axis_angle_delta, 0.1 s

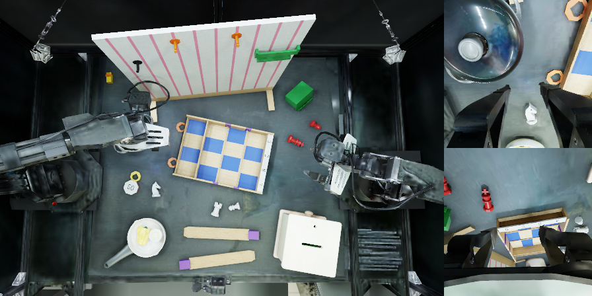R 55 -265 132, 15 54 -83, -92 37 8, 59. L 106 203 108, 2 5 -100, -3 -100 -5, 32. Camera 15 -2 855, 11 -1 -99, 0 -100 1

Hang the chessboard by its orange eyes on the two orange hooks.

right position: 0.0 0.0 0.0
left position: -0.4 -4.4 -0.4; rotation: -0.40 -0.01 -0.92 3.8; gripper: 3.0
